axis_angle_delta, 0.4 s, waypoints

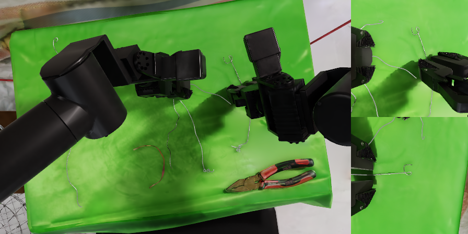R 444 -179 23, 31 6 -95, 18 -98 0, 19. L 469 -49 21, -4 -48 -88, -99 10 -1, 0. Camera 354 -13 773, 6 0 -100, -14 -99 -1

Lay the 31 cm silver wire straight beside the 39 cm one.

right position: -1.5 -0.4 6.9; rotation: 0.04 0.00 1.00 5.1; gripper: 2.0
left position: 0.1 0.3 5.0; rotation: 0.69 -0.72 -0.06 0.1; gripper: 0.0
